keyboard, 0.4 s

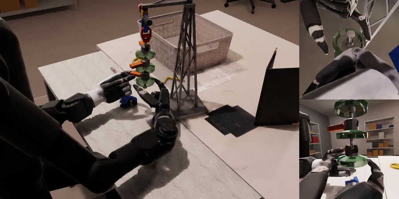R -26 555 878, -74 -29 61, 62 7 79, 70, tips 6 79 173, 7 165 178, -12 101 122, -23 102 121, -37 101 123. L -54 536 896, 73 -66 -16, 32 12 94, 23, tips 29 111 162, 31 158 167, 30 111 106, 50 114 101, 65 118 97. Camera 683, -1 58 82, 100 1 0

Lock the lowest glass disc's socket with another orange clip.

R> d23 f6 s19 z8 L> a23 r6 w14 i2 e1 l1 z18 thumb 0 -2 1 index 0 3 1
